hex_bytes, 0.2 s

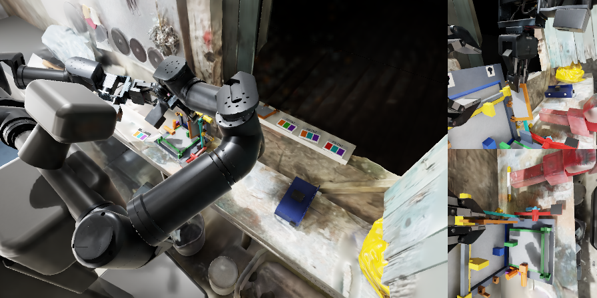R -115 616 657, 23 94 27, -76 0 66, 14. L -217 566 718, 99 14 -10, -11 97 23, 71. Camera 824, 0 77 64, 100 0 0

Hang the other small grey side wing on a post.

8048057FD800800800D34800800800800800800535
